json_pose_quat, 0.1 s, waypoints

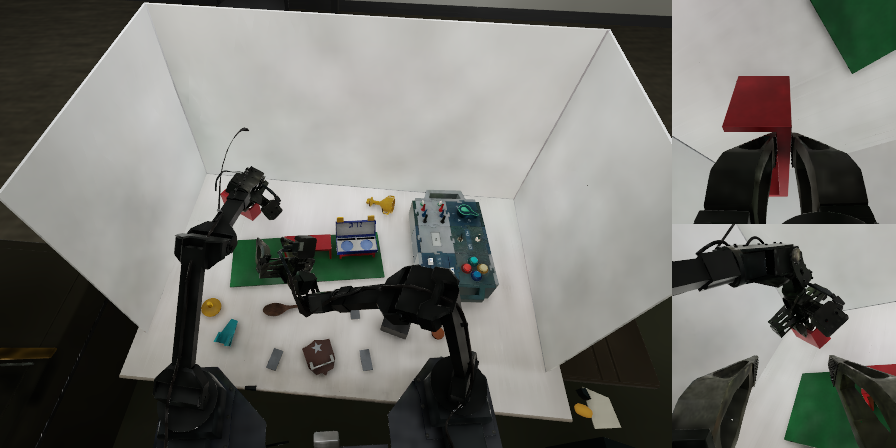R 364 126 233, 88 46 -14, 32 -79 -53, 65. L 589 245 96, 23 34 -91, -80 60 2, 10. Camera -167 -8 1059, 57 -4 -82, -6 -100 1
{"right": {"position": [0.364, 0.126, 0.233], "rotation": [0.326, -0.755, 0.032, -0.569], "gripper": 0.065}, "left": {"position": [0.589, 0.245, 0.096], "rotation": [0.184, -0.435, 0.875, 0.104], "gripper": 0.010}}

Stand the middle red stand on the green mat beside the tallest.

{"right": {"position": [0.373, 0.117, 0.243], "rotation": [0.313, -0.756, 0.024, -0.575], "gripper": 0.066}, "left": {"position": [0.574, 0.240, 0.126], "rotation": [0.150, -0.513, 0.842, 0.066], "gripper": 0.000}}
